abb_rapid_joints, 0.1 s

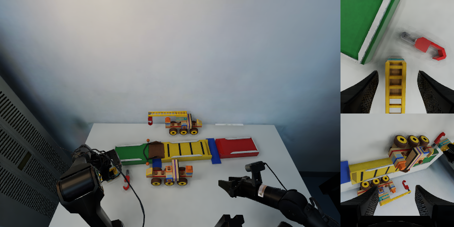R joints 36 40 -28 16 31 13, 166 -124 212, 53 60 -60, -40 80 45, 54. L joints 31 98 -54 -22 54 103, 276 387 62, 14 -23 -96, -85 -53 0, 61. Camera -112 80 872, 70 2 -72, 1 -100 -1
T_ROB_R: MoveAbsJ [36.4,40.0,-28.2,16.2,30.8,13.0], vmax, fine, tool0;
T_ROB_R: g_MoveTo 54.0;
T_ROB_L: MoveAbsJ [31.4,98.1,-54.1,-22.4,54.1,102.9], vmax, fine, tool0;
T_ROB_L: g_MoveTo 60.6;

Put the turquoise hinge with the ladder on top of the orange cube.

T_ROB_R: g_MoveTo 53.5;
T_ROB_L: MoveAbsJ [31.4,99.2,-54.3,-22.6,52.9,103.7], vmax, fine, tool0;
T_ROB_L: g_MoveTo 61.8;
